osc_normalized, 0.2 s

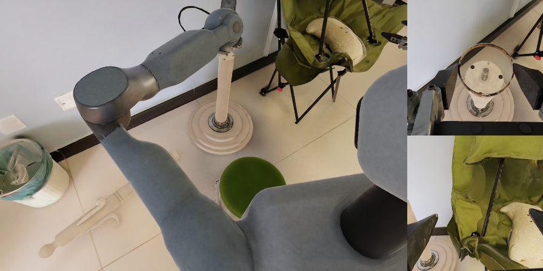R 541 -442 693, 89 38 -23, 40 -92 1, 101. L 711 27 556, 67 -24 -70, -34 -94 1, 63. Camera -21 238 1147, 51 -8 -86, -16 -99 0

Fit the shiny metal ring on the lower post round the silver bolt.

[0.000, 0.000, 0.000, 0.000, 0.000, 0.000, -1.00, -0.001, -0.018, -0.087, -0.004, 0.007, -0.002, -0.05]
